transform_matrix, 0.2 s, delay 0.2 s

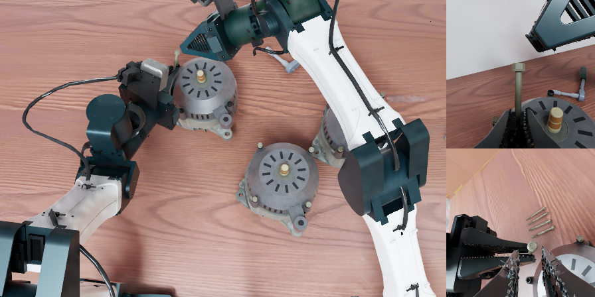R 436 127 242, -2 88 -48, 80 -27 -53, 18. L 409 163 192, 90 -40 -19, -41 -91 -3, 3. Camera -3 1 921, 35 8 -93, 5 -100 -7
right matrix: 0.598 0.801 -0.025 0.436 0.398 -0.270 0.877 0.127 0.695 -0.534 -0.481 0.242; gripper: 0.018
left matrix: 0.159 -0.410 0.898 0.409 -0.107 -0.911 -0.398 0.163 0.981 -0.032 -0.189 0.192; gripper: 0.003

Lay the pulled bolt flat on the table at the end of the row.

right matrix: 0.590 0.806 0.048 0.407 0.402 -0.344 0.849 0.094 0.700 -0.481 -0.527 0.246
left matrix: 0.317 -0.366 0.875 0.384 -0.134 -0.931 -0.341 0.214 0.939 -0.009 -0.344 0.185; gripper: 0.000
